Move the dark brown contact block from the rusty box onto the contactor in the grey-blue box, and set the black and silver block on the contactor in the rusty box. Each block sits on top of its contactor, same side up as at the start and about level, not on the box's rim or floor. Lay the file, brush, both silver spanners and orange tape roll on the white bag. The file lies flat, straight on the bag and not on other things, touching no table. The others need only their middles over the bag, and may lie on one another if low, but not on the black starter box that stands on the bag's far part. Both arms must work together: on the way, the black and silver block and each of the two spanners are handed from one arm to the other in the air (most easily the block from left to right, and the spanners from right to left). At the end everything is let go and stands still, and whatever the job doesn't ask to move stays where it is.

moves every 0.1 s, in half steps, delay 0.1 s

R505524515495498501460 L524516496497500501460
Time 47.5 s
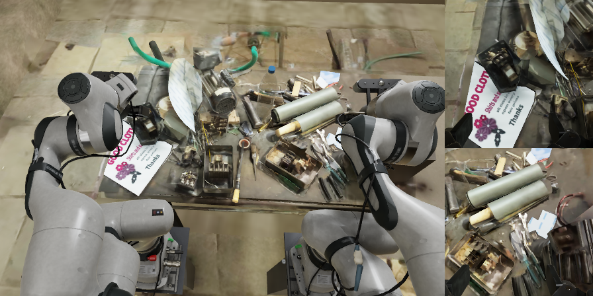C559 R610686386505588547600497494089e588637238 L427687396499588548600503497089e444637245

R507546530487496502460 L548532490493500503460
R511568547483494501460 L572546485491500504460
R516580559478492501463 L588552483489498503460
R516586566477490500473 L594554480490498501466
R516560554481492500482 L570538484491498499476
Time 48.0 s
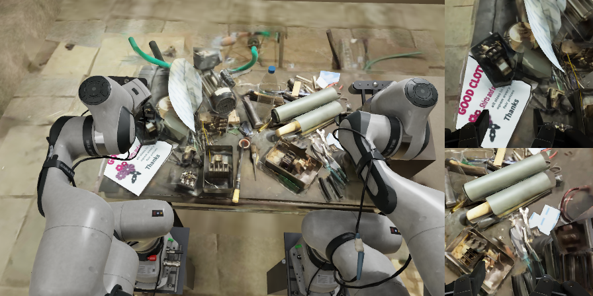C559 R611695390504591541600498496054e589629245 L435693394496590544600506495051e444637245

R517556557481492500491 L570538484491498499487
R519554561481492500500 L573540484491496499500
R520562564479490499500 L583548483489496498500
R516548554484492500500 L568540485491496499500
R518552558482492499500 L569542486489498498500
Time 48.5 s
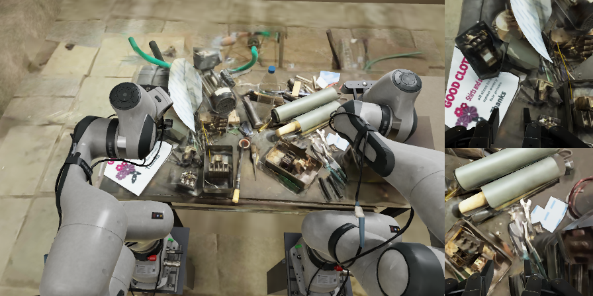C559 R613708397502595530600498500040e593617263 L448701391495592540600508495033e442636245

R519556561482492499500 L574544486488498500500
R518564567481492500500 L585550486488498500500
R515550556486492501500 L570540489491496499500
R515556560484492500500 L573542491491496499500
R515560563483492501500 L577542493491496499500
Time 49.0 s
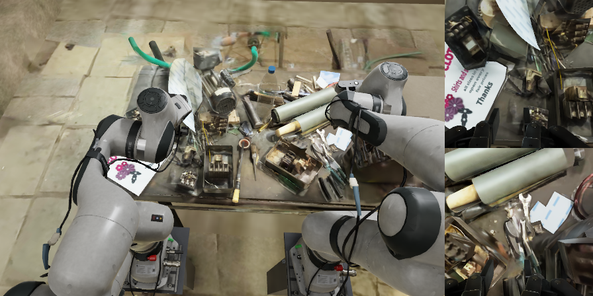C559 R616719404501598519600498504040e595611283 L459709388493594534599510495033e441633248

R517568569481492500500 L590548491490496501500
R514552558486494501500 L575536496491498499500
R516558562484494500500 L579536497491498499500
R515562563484492500500 L586538496489498498500
R517568569481492500500 L597544494489496498500
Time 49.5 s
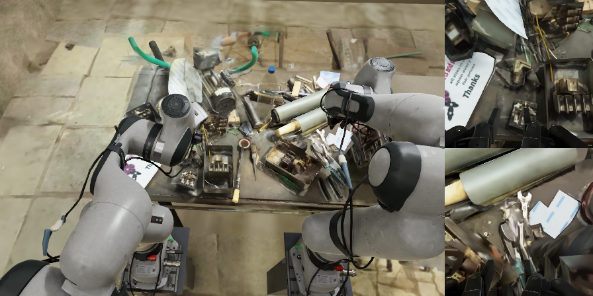C559 R618730412501600509600498507040e596609303 L469717385490595529599512495033e441628254

R514554558484492500500 L582534496490498497500
R516558559482492499500 L585538495489498498500
R516562559479492499500 L588540495489496498500e530458570
R515566563478492501500 L598546492489496498500e537456578
R512550549481494500500 L582536496491496499500
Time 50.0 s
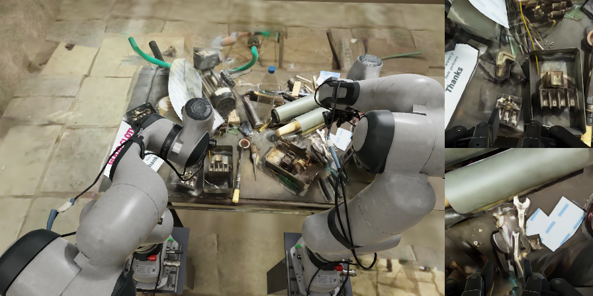C559 R620742420502600500599498511040e595612322 L481724383488596524599513494033e444622263

R510550548481494500500 L581538498489496498500
R508548545481494500500 L584540497489494498500
R506550548481494500500 L594548496487494499500
R504536540486494501500 L578538498489496498500
R504532533487496502500 L583540499489496498500
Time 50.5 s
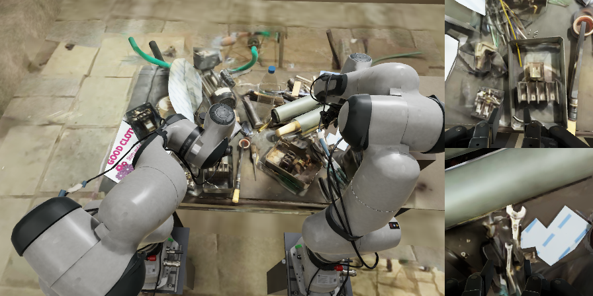C559 R622753427504599490599498515040e594619338 L493732380486597519599515494033e449617273

R502526524489496503500 L584542500489496498500
R501524522489498503500 L593546498488496500500
R500514516492498502500 L576536502490496501500
R497510512493498503500 L581538502490496501500
R498506508 L585542503490496501500
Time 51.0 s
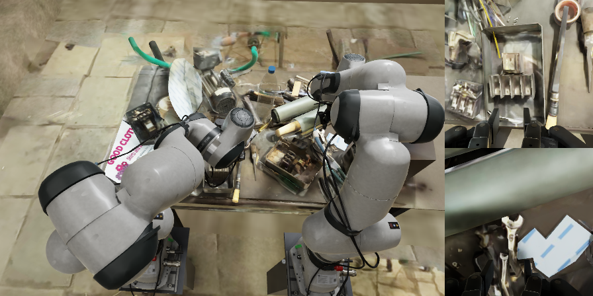C559 R623759430505599486599497516040e593624346 L505740377485598512599516494033e454613287

R497504505 L594548499488496500500
R497500505 L581538498489496498500
R497498505 L581536498489496495500
R497496505 L575532499489496495500
R497494505 L573532500490496497500
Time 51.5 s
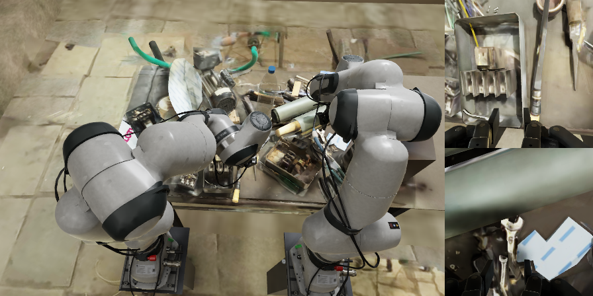C559 R623761431505599485599497517040e593625348 L516747375481598508598519494033e457611305

R497494505 L572530497489496495500
R498494503 L559520496490496494500
R498496503 L547518496489494495500
L536516499492496498500
L527514502495496501500
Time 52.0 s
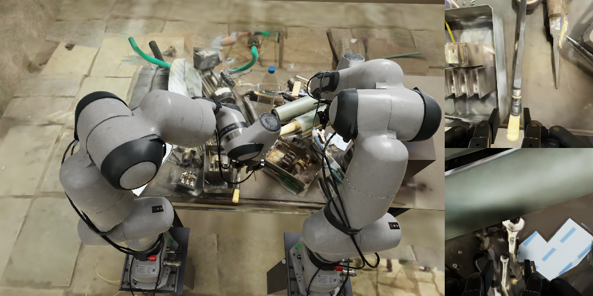C559 R623760431504599484599499517040e593625348 L524752374483598504598517494033e453612326

L524512503
L524512503
L521512504
L516514505
L513510506
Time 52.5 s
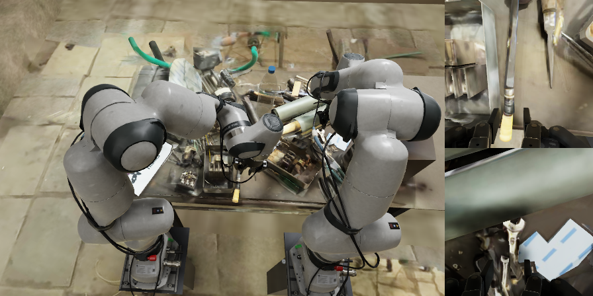C559 R623760431503599484599499517040e594625348 L527755373483599502598517494033e452615334

L509504508
L511500509
L510496511
L510496511
L508496510
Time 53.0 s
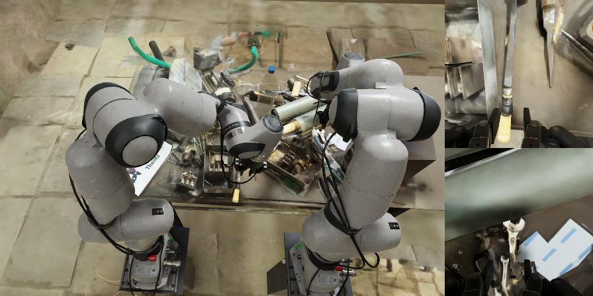C559 R623760431503599484599499517040e594625349 L527757373483599501598517494033e452616337

L508496510
L508496510
L508496510
L508496510
L506496509
L506498506
L502498504
hold
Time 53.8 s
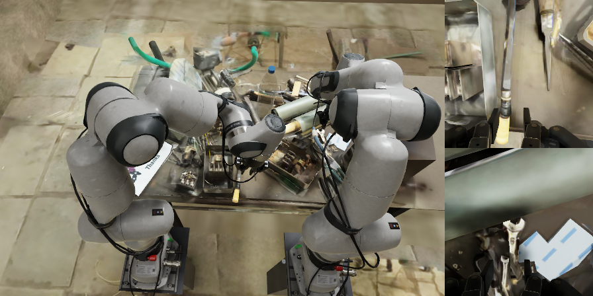C559 R623760431503599484599499517040e594625349 L528756374482598502598518495033e453616338

hold
hold
hold
R499498471504494500488 L502500513500504507493
R498496445508488502488 L503502525501506514493
R499494425511484502491 L508504533500508519494
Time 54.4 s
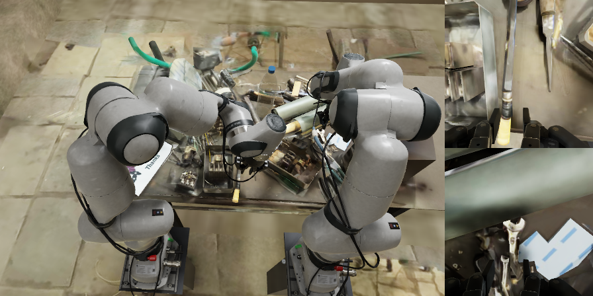C559 R623760430503599484598500518033e594625348 L527756375480598503598520494029e453617339

R498490419515482502500 L512506531499508518500
R497486423516482500500 L515508525498506515500
R498484431514484499500 L514508520498504511500
R498486450511488497500 L511506513498502508500
R498488457511488497500 L508504510497502505500
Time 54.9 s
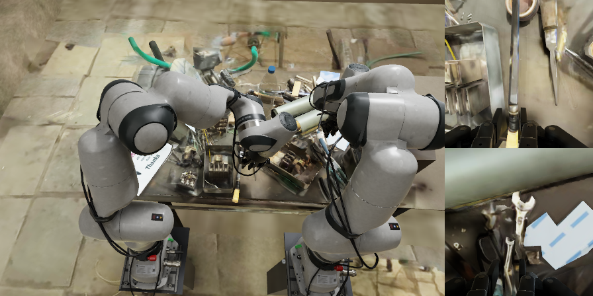C559 R623760420502599488597502525028e595620340 L528757381470595505595531490026e456621346

R500490465511490497500 L506500509500504504500
R504492467509490496500 L506500509500504504500
R505494468508490498500 L506498509500504504500
R506494471508490498500 L508498507
R505492473509490496500 L508500507500504504500
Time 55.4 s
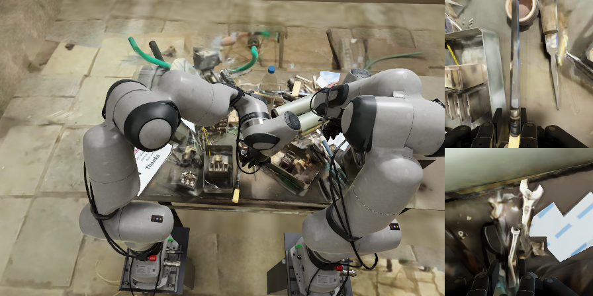C559 R622760415501599490596502528028e595617335 L528757383466594505593534489026e458623349

R505492473509492496500 L508500507
R502492478509492496500 L507500504
R503492483508494498500 L508500502
R506494487507494497500 L506500501
R506494490507494497500 L504498500
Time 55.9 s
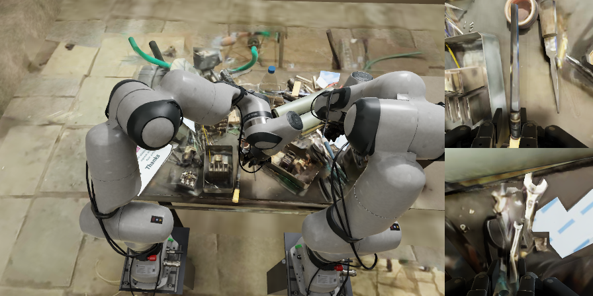C559 R622759412501600491595502530028e595616332 L528757384465593506593536488026e459624350

R505494491507496497500 L503498499
R505496491507496497500 L504498498
R504494493507496497500 L504498498
R504494493507496497500 L504498498
R504494493507496497500 L504498498
R504494493507496497500 L504498498
R504496493507496497500 L504498498
R505496491507496497500 L503498499
